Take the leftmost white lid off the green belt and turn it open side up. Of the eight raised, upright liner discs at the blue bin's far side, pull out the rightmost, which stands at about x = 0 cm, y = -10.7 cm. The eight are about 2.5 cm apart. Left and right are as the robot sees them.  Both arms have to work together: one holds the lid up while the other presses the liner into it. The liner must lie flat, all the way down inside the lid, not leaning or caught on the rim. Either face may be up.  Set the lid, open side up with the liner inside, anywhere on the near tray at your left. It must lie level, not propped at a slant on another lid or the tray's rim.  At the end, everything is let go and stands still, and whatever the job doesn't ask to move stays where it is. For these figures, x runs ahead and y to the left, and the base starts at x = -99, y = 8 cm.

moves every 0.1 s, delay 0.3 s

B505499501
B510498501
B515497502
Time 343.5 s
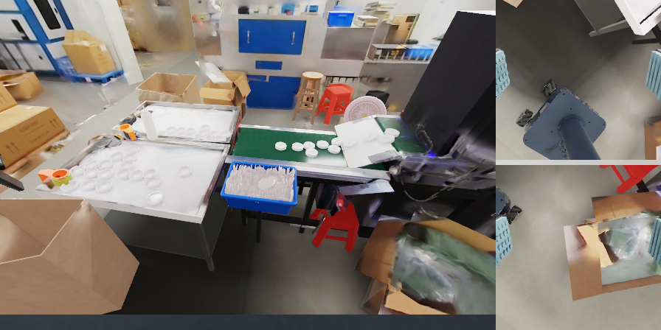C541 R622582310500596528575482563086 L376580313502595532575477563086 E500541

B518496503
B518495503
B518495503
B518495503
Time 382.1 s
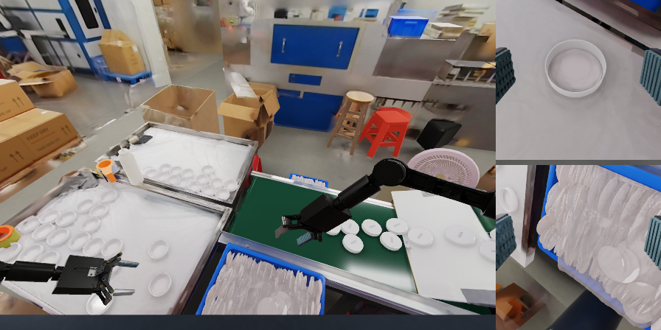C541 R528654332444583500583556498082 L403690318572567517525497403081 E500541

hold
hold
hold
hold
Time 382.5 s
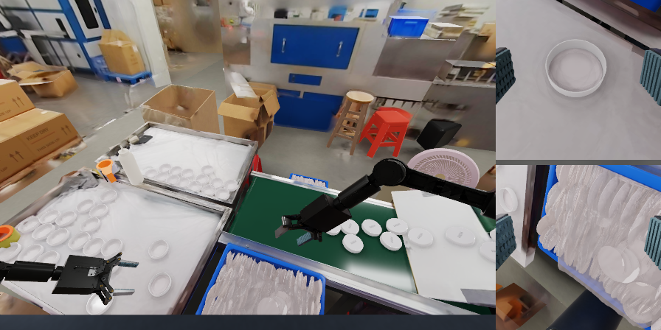C541 R528654332444583500583556498082 L403690318572567517525497403081 E500541

hold
hold
hold
hold
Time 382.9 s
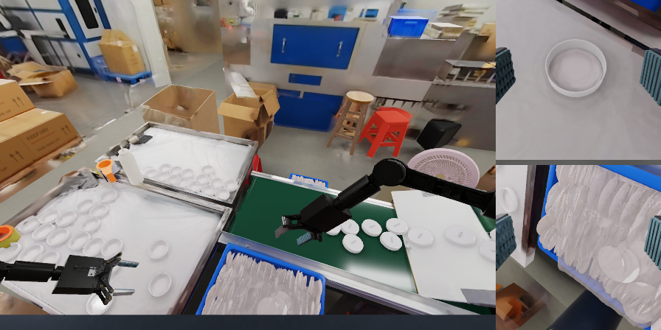C541 R528654332444583500583556498082 L403690318572567517525497403081 E500541

hold
hold
hold
hold
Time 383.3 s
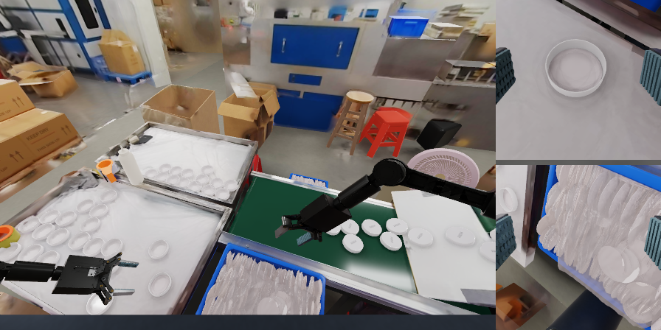C541 R528654332444583500583556498082 L403690318572567517525497403081 E500541

done
